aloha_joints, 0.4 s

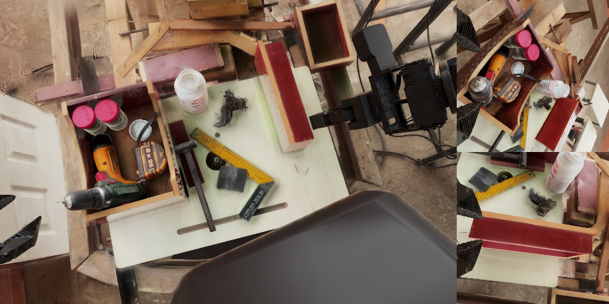R joints -25 -89 55 -134 -121 25 -35, 294 -237 192, 27 29 -92, 5 -96 -28, 30. L joints 42 52 37 -115 29 24 -63, 324 355 239, 37 -68 -63, -81 -57 13, 68. Camera 155 23 923, 19 -7 -98, -36 -93 0
[0.740, 0.901, 0.640, -2.015, 0.514, 0.412, -1.100, 0.72, -0.440, -1.555, 0.957, -2.339, -2.114, 0.440, -0.615, 0.32]

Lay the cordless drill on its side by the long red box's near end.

[0.567, 1.042, 0.403, -1.755, 0.510, 0.200, -1.242, 0.70, -0.397, -1.765, 1.037, -2.307, -1.950, 0.335, -0.318, 0.32]
